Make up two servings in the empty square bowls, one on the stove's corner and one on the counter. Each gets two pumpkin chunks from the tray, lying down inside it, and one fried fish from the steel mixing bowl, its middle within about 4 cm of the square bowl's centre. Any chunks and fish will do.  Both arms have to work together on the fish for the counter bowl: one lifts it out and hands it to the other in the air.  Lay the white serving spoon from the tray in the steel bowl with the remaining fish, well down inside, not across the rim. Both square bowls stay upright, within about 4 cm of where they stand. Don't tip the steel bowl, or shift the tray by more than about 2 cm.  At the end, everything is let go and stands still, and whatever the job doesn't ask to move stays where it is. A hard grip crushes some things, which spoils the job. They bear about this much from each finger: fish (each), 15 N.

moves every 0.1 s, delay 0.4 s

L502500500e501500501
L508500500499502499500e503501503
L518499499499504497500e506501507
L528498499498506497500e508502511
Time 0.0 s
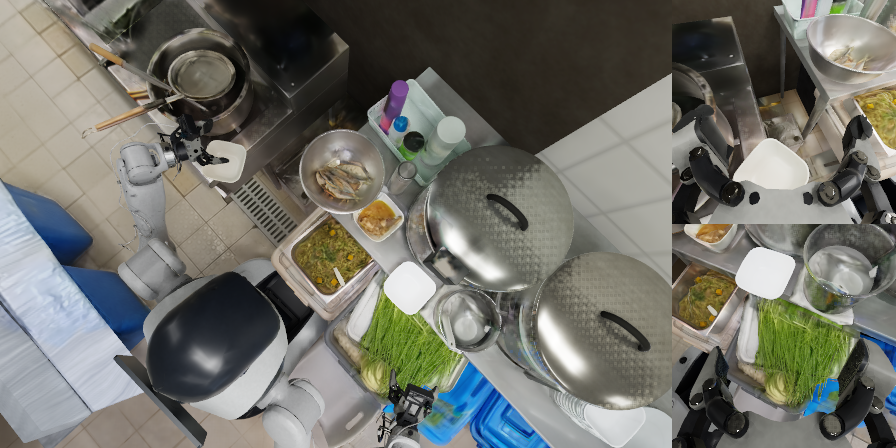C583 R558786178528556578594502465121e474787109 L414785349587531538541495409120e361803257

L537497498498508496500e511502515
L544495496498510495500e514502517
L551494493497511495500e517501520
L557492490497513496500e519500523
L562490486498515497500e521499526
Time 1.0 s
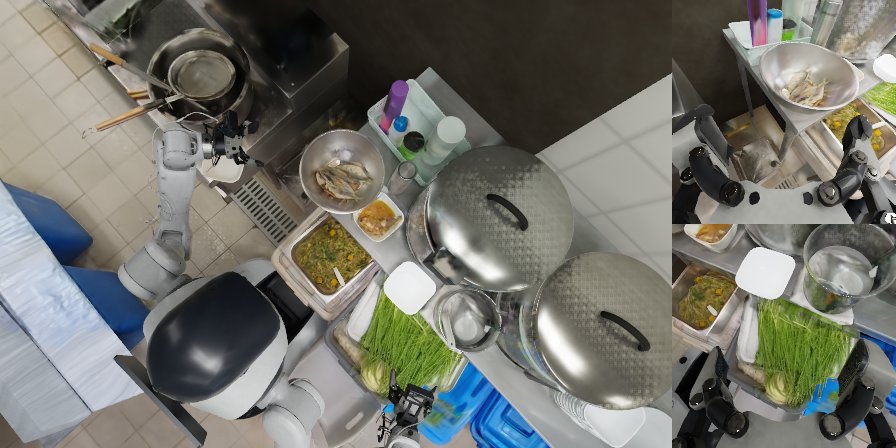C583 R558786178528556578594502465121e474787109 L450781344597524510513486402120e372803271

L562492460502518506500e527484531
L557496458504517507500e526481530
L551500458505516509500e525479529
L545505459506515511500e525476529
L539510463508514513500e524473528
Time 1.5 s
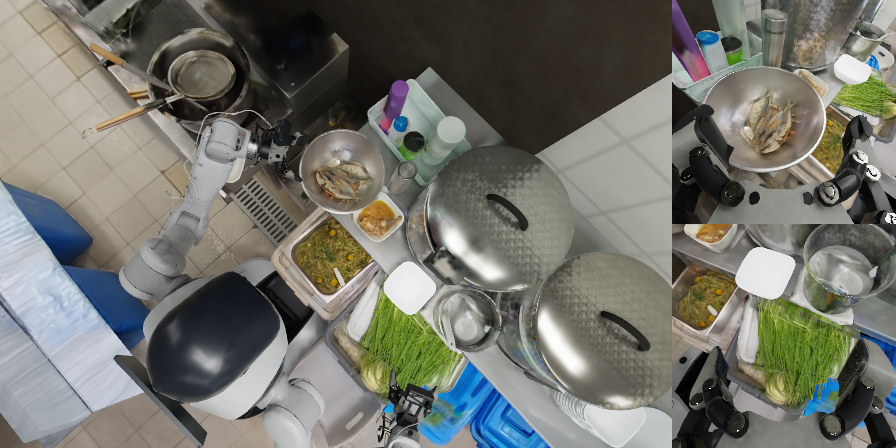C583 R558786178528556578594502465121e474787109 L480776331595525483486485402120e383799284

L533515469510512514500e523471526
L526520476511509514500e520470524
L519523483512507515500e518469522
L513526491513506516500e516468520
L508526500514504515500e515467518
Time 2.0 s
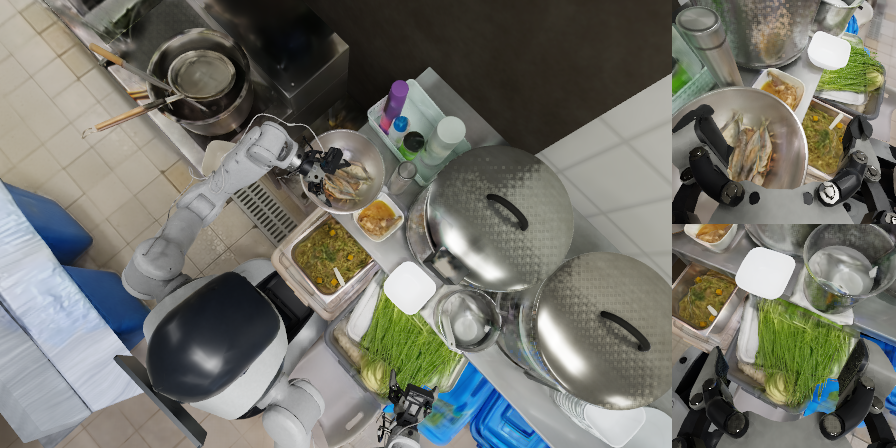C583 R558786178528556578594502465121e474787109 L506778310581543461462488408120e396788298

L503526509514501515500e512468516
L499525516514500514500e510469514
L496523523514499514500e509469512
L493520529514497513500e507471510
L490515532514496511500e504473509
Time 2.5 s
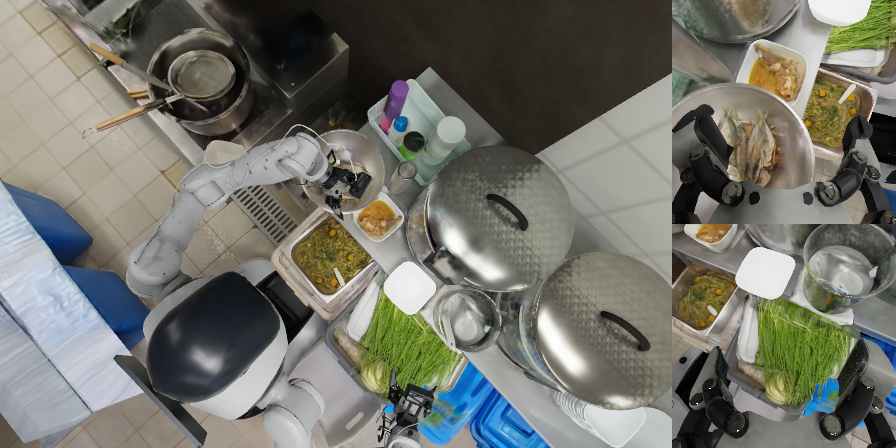C583 R558786178528556578594502465121e474787109 L515791303559573465453496412120e405771309

L489512533513496510500e503475507
L488509533511496509500e503477506
L488506532510496508500e502480505
L489504530509496506500e501483504
L491502524507496505500e500486503
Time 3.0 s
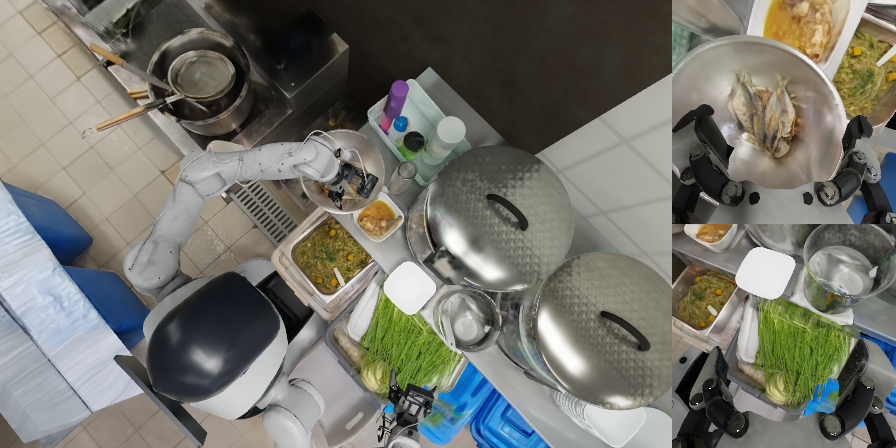C583 R558786178528556578594502465121e474787109 L512801315542590487456507411120e409757315

L493501518505497503500e500490502
L496500511503499502500e500494501
L498500506e500498500
L499499502
hold
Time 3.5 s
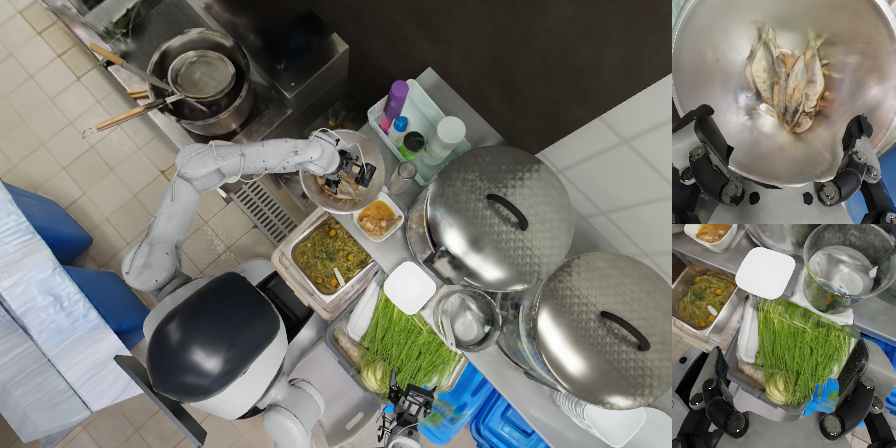C583 R558786178528556578594502465121e474787109 L507804328531595503460516410120e410749317

hold
hold
L501514500505501498460
L502529500509502496460
L499540498509502496460
L499540499509502496460
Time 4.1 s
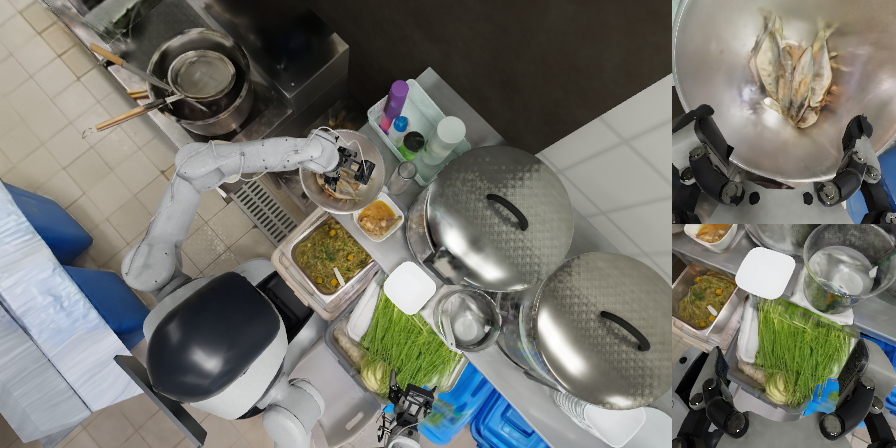C583 R558786178528556578594502465121e474787109 L506804330530595505461517410120e409748317

L500538499508502497460
L500536500507501498460
L500524499504500499476
L503519499501501500489
L506517502
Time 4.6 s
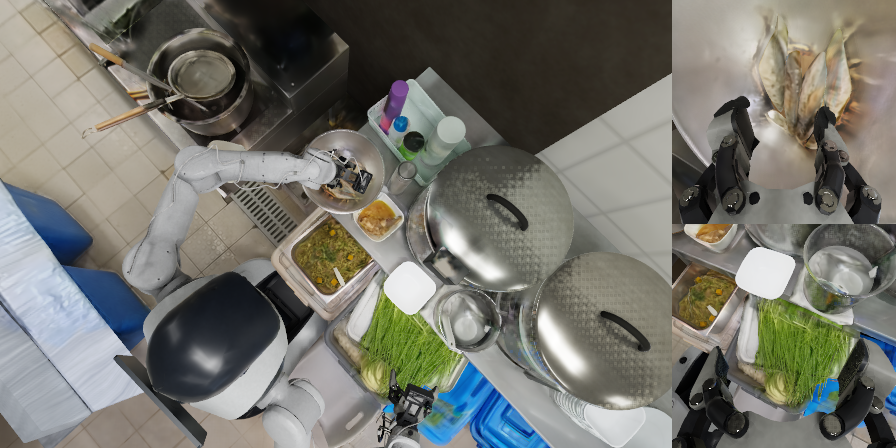C583 R558786178528556578594502465121e474787109 L508818331538591519460534415055e406754316

L504518503
L502512502
L502509502
L503509502
L503510501
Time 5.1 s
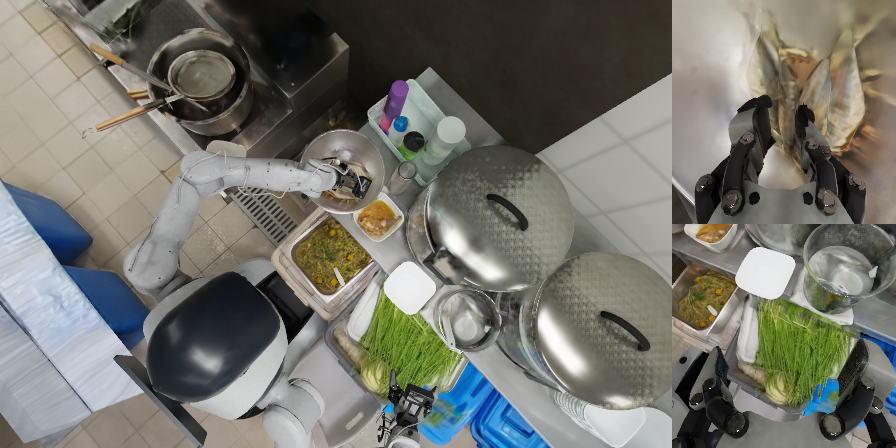C583 R558786178528556578594502465121e474787109 L510829332540589523460540418023e407759315

L502509501
L502507502
L502507502
L502507502
L501506501
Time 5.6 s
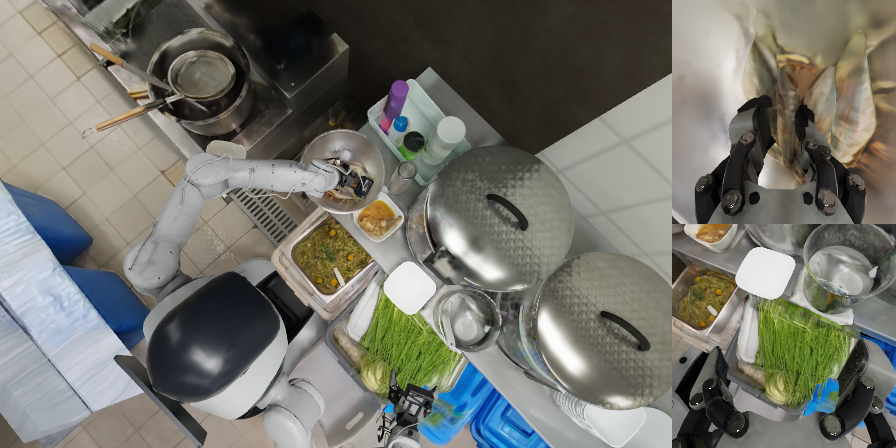C583 R558786178528556578594502465121e474787109 L511832333540589523460540417023e409760314

L499505500
L498505500
L498504500
L498504499
L498504499
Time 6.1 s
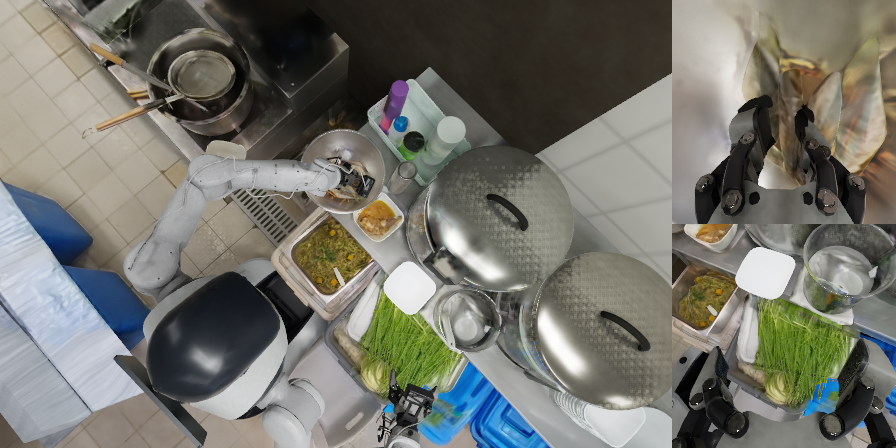C583 R558786178528556578594502465121e474787109 L513834334540589523460540417022e411761313

L498503499
L498503500
L498503500
L498502500
L498502500
L499502500
L499502500
L499502500
L498502500
L498502500
L499502500
L499502500
L498502500500500500495
L498502500500500500495
L499501500500500500494
L499501500500499500494
L499500501500499500494
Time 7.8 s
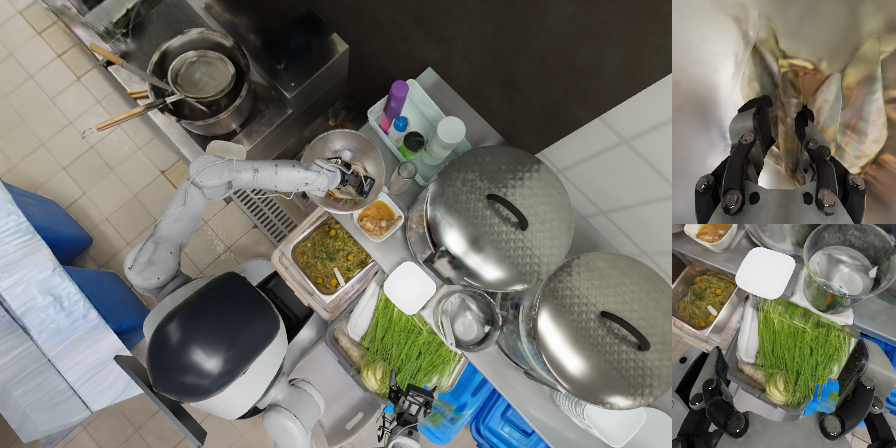C583 R558786178528556578594502465121e474787109 L513835334540589523460540418022e411761313

L500499501500500500495
hold
hold
hold
hold
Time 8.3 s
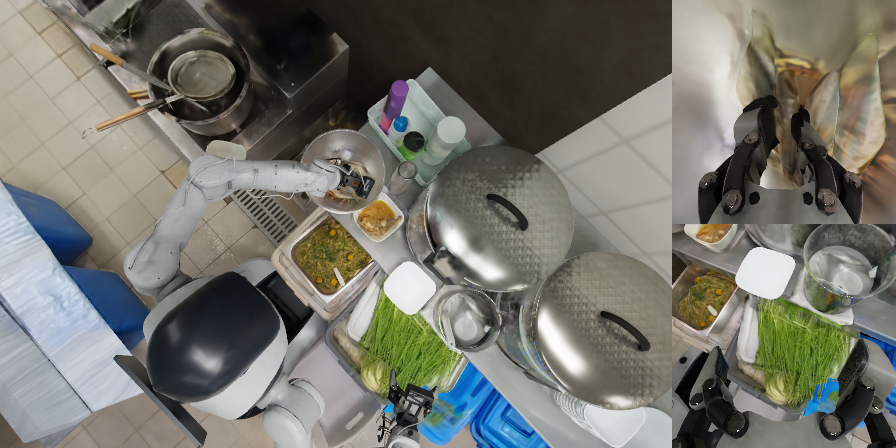C583 R558786178528556578594502465121e474787109 L513835334540589523460540417013e411761313

L501497501500500499495
L501494501501500500507
L502491501
L504488500500500499507
L505482499
L504476500
L504472501
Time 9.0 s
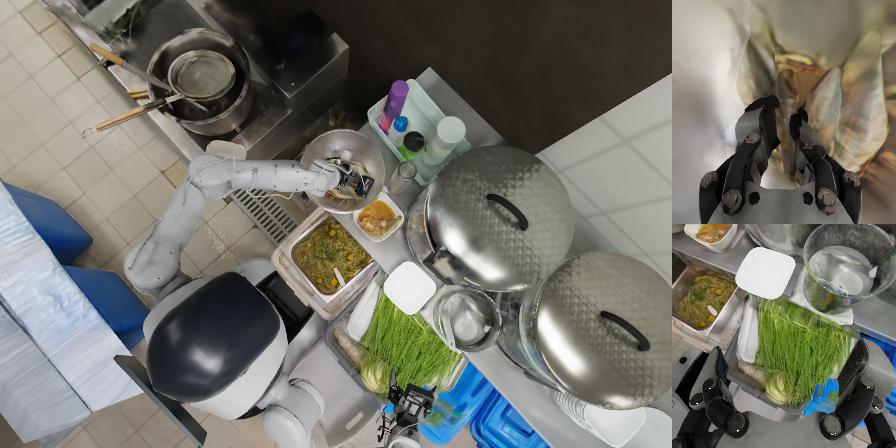C583 R558786178528556578594502465121e474787109 L512835334539589524460540417010e411761313

L504470500
L504458500
L503447499
L494441501499499498500
L483444501497497499500
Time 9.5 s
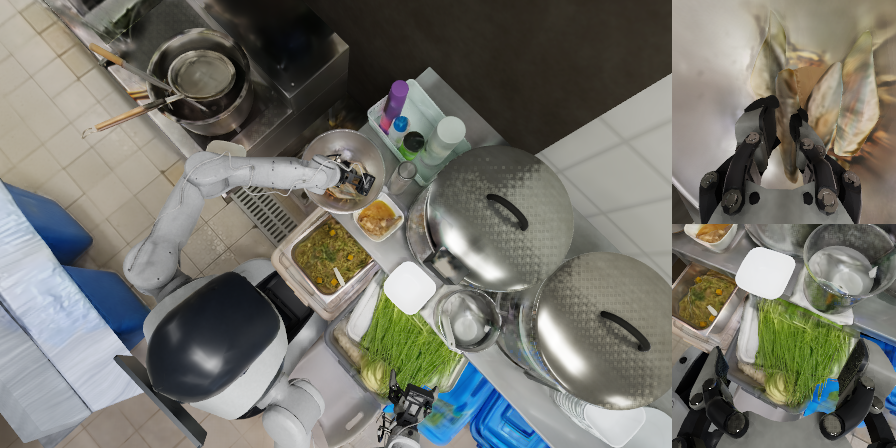C583 R558786178528556578594502465121e474787109 L512827334539589523460539417011e410757314

L475459503497495499500
L473472503496495499500
L470480502495495500500
L483485502498496499500e483486504
L482488502498496499500e482484504
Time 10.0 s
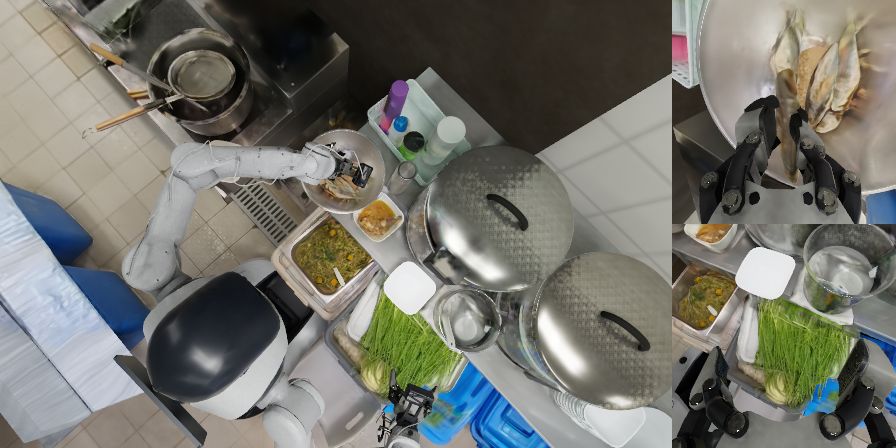C583 R558786178528556578594502465121e474787109 L506804334537590521463536414011e404749318

L473489502496495501500
L470488505496494501500
L481489502498496499500
L485490501498497499500
L486492500498498499500e486487500
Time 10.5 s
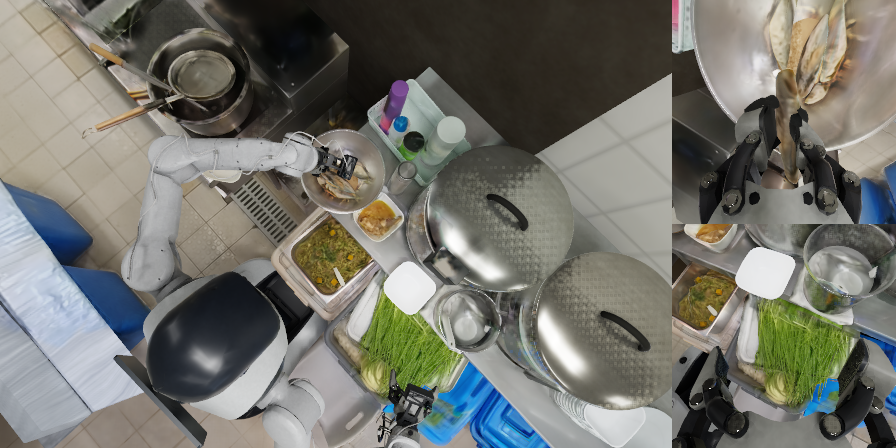C583 R558786178528556578594502465121e474787109 L493798335534592517470528409011e393744320

L488492502499498499500e487485500
L490493503499498500500
L493494501
L495495501500498500500
L496495500
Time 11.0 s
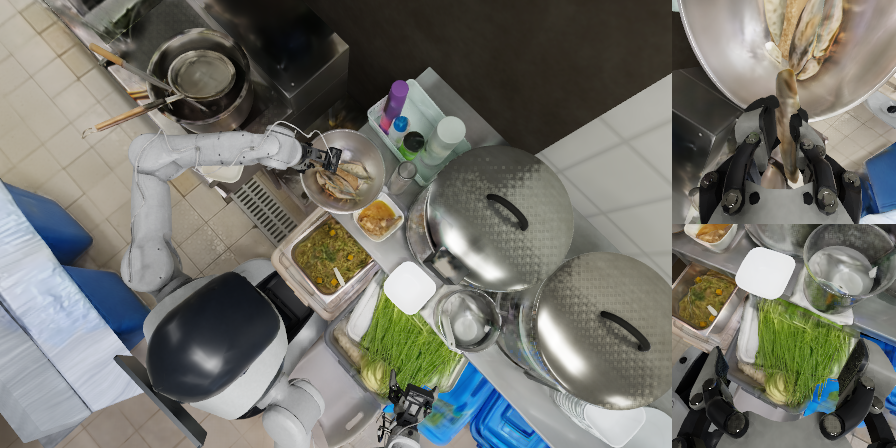C583 R558786178528556578594502465121e474787109 L482794336533593514476523406011e383740321

L496494500499499499500e494490499
L496495500e494488499
L496494502500499499500
L498496500
L501497500
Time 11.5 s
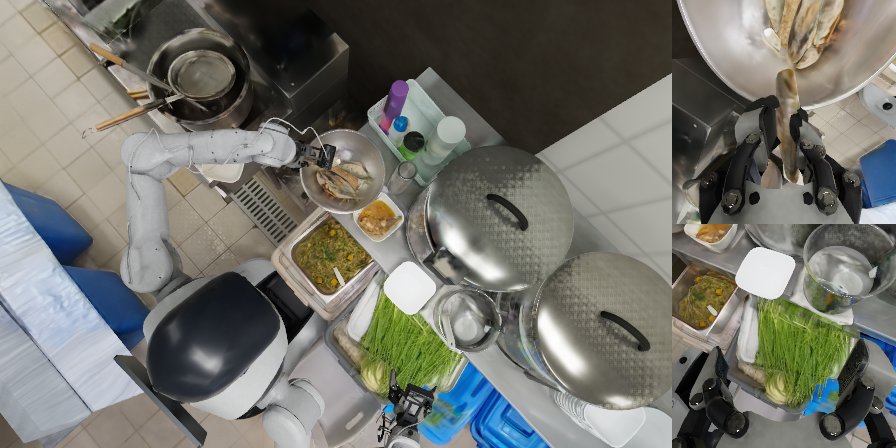C583 R558786178528556578594502465121e474787109 L477793336531594513478521405011e380738320

L502497500
L502497500
L502497499
L502497499
L502498500
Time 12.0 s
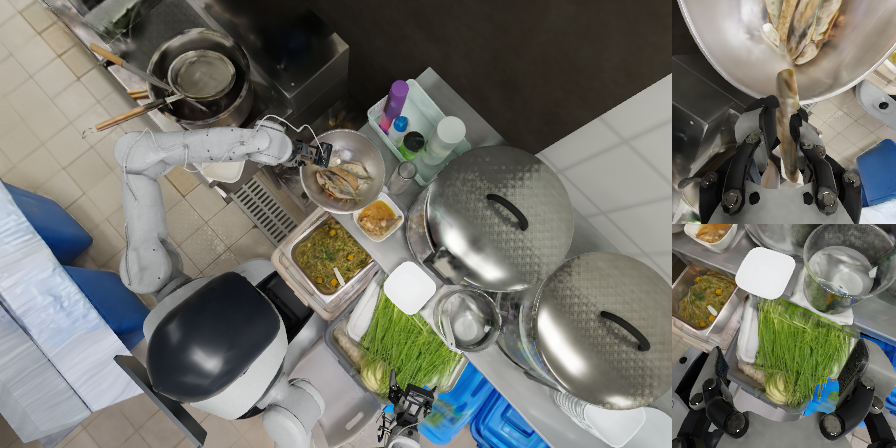C583 R558786178528556578594502465121e474787109 L475793337531594513479520404011e378735320

L502498500
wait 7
L494503504500498500500e496500499
L480509512498494501500e484500497
L459519523496489501500e468500493
L439527530495484501500e454501488
L422533530494480501500e444501481
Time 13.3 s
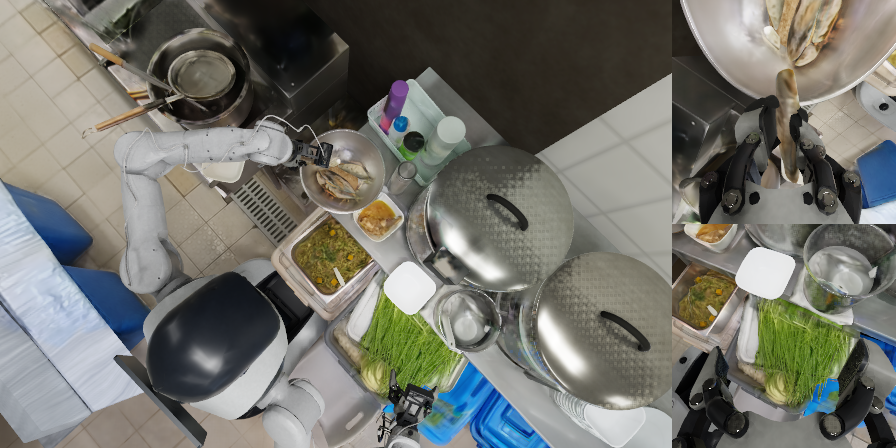C583 R558786178528556578594502465121e474787109 L476792337532594513480520404011e376735320

L413536525493477500500e440500474
L408537518492476500500e441500468
L409535509492476499500e445499463
L416531501493477498500e452498461
L427526495494481499500e461498463
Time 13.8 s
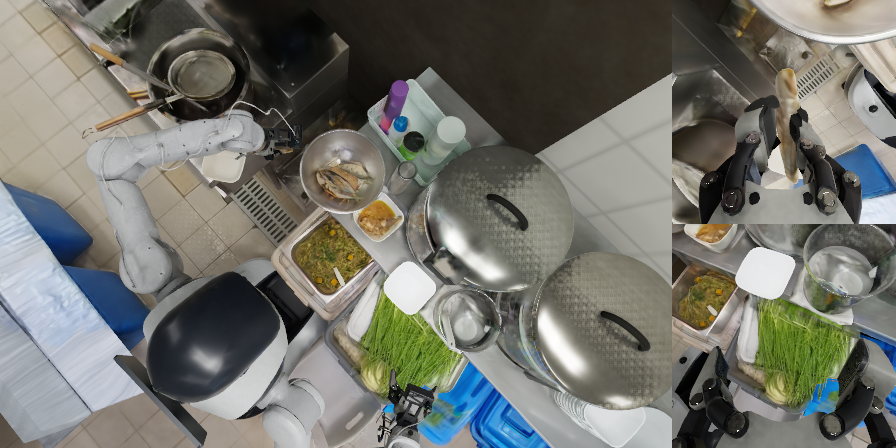C583 R558786178528556578594502465121e474787109 L450802349529595514505513401011e358735314

L444520492495485499500e472499469
L469511494497491498500e483500480
L487505496499496499500e493500491
L497502497
L500501498
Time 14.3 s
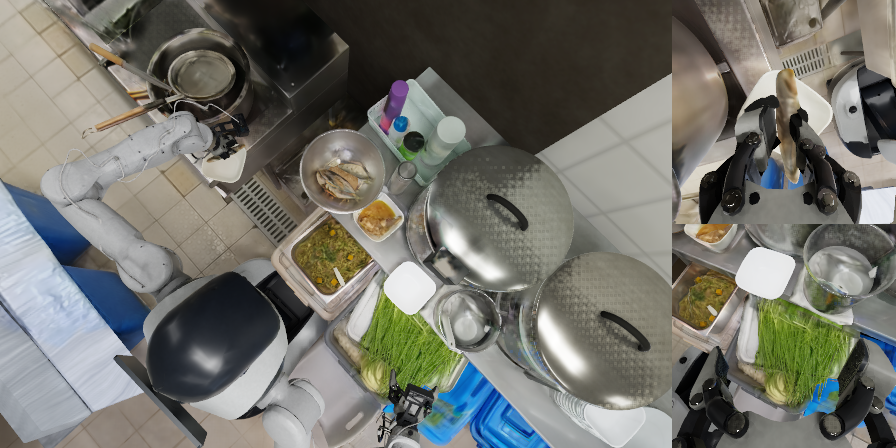C583 R558786178528556578594502465121e474787109 L412816353526595514540502408011e335734298

hold
hold
hold
hold
hold
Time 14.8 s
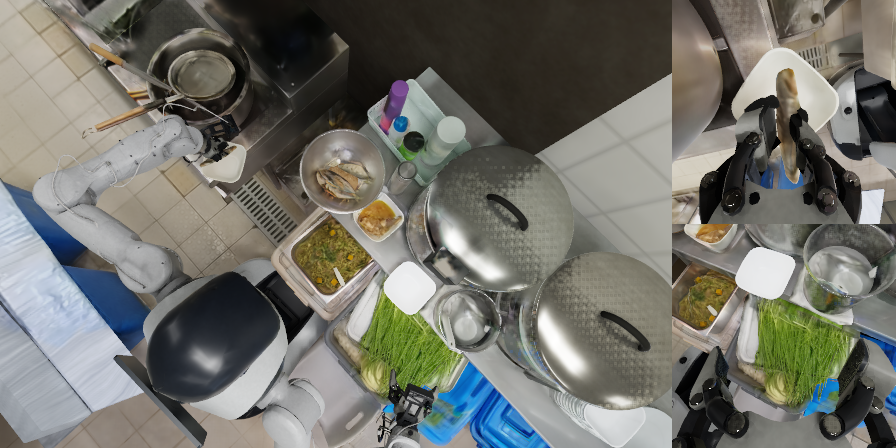C583 R558786178528556578594502465121e474787109 L404819352527595514547500412011e331734293

hold
L498515500
L497530500
L495528499
L496528499
L497532501
L496530499
L497522500
L499517500
L499517500
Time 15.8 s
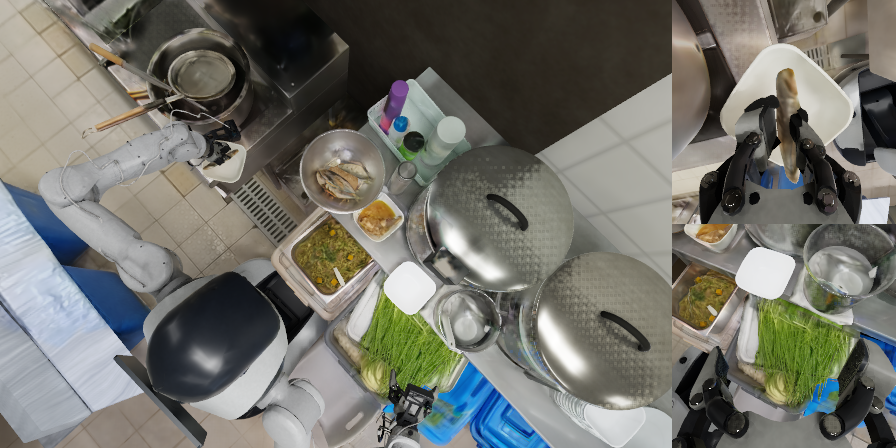C583 R558786178528556578594502465121e474787109 L403831352528595515548500412011e334735296

L499511500
L499504500
L500501501500500501538
L500500501500500500538
L501500501500500500526
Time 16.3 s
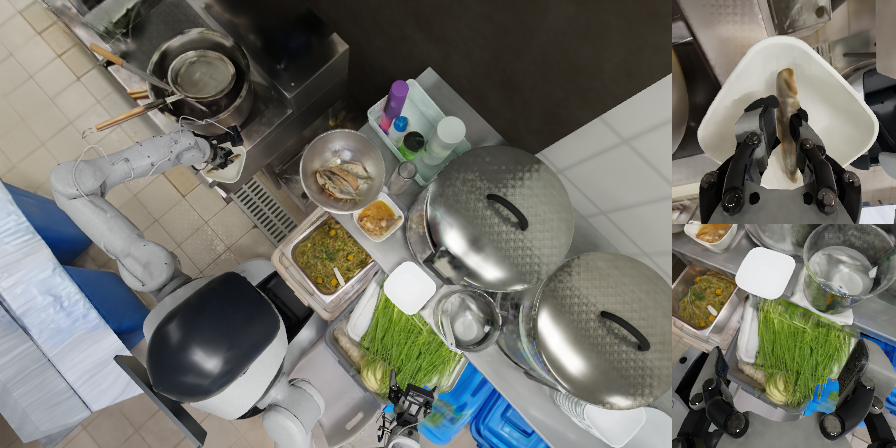C583 R558786178528556578594502465121e474787109 L402841351527595514548499412011e337736299

L500500500500500500508
hold
hold
hold
hold
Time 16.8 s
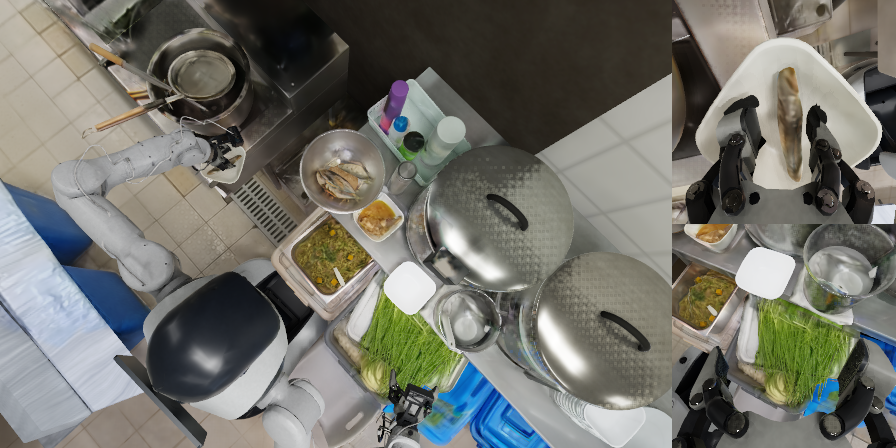C583 R558786178528556578594502465121e474787109 L402842352527595514548499412047e337736300

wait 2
L498484499
L496469498
L498456500
L500453500
L501451502
L502451502
L502454502
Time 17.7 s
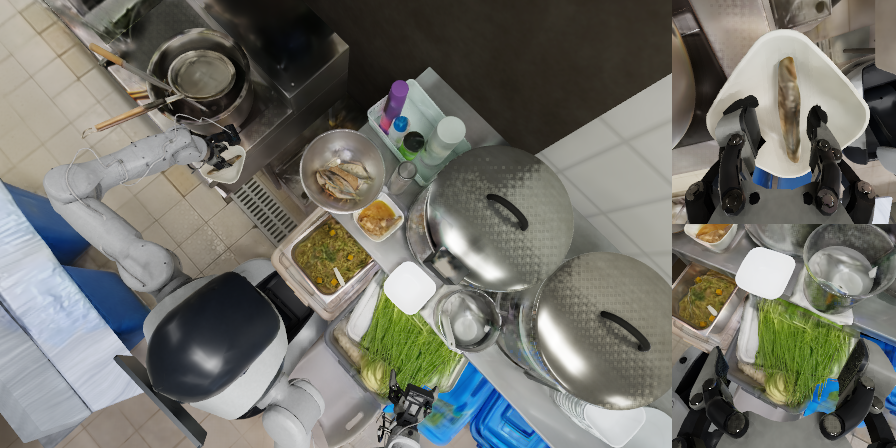C583 R558786178528556578594502465121e474787109 L400834350526596513548499412048e334735296

L502457502
L502475502
L502490502
hold
hold
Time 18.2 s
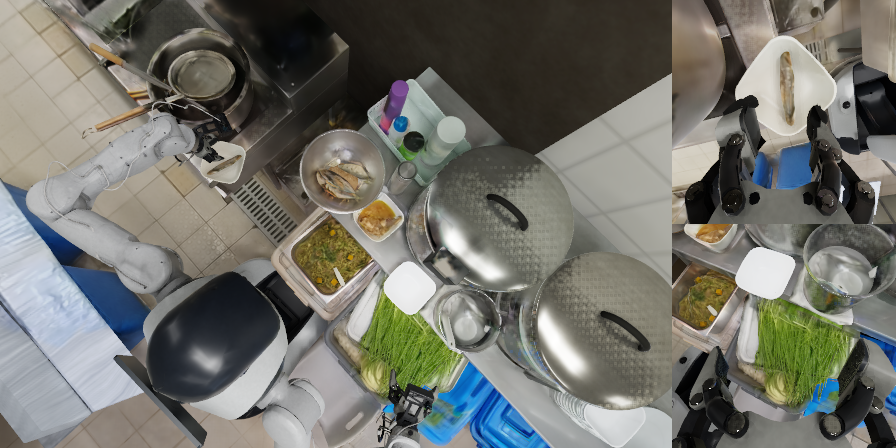C583 R558786178528556578594502465121e474787109 L400812350526596513548499412048e328734289

hold
L503499501e501500502
L508499503500503500500e506500508
L518499507499506500500e512500517
L527499509498508501500e519500526
L536498511498511501500e527500532
L545496512498513500500e533500535
L551496510497514501500e540500537
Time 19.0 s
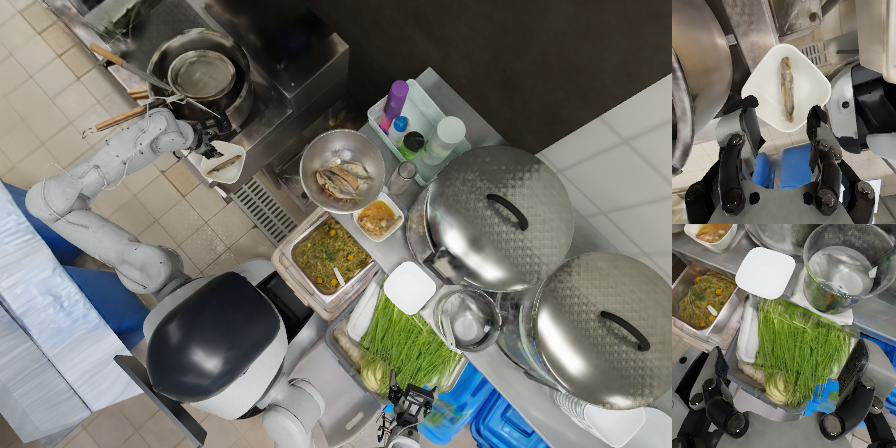C583 R558786178528556578594502465121e474787109 L402807351527595513545499411048e330734290

L558495507497516501500e548499537
L565492505498517501500e554498535
L569490500498518501500e560497531
L573489494498519500500e564497526
L574488489499518500500e566496519
